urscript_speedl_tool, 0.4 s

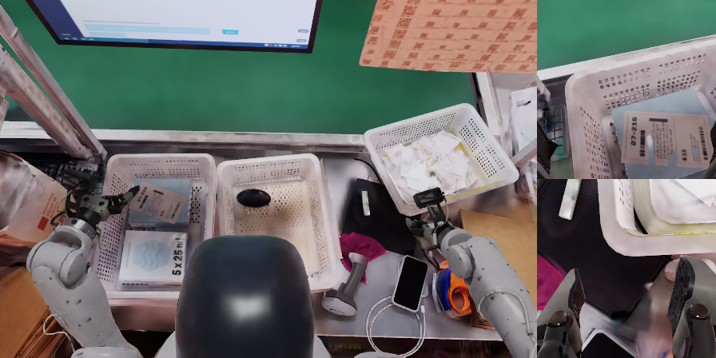R 441 1113 384, -17 74 65, 96 -3 29, 67. L -379 953 428, 26 26 93, 96 0 -27, 121. Camera 1259, 1 91 41, 100 -1 0

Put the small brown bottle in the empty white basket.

speedl(in_tool([-0.035, 0.042, 0.010, -0.09, 0.03, 0.11]), a=5) # right
rq_move(112) # right
speedl(in_tool([0.000, 0.000, 0.000, 0.00, 0.00, 0.00]), a=5) # left
rq_move(0) # left
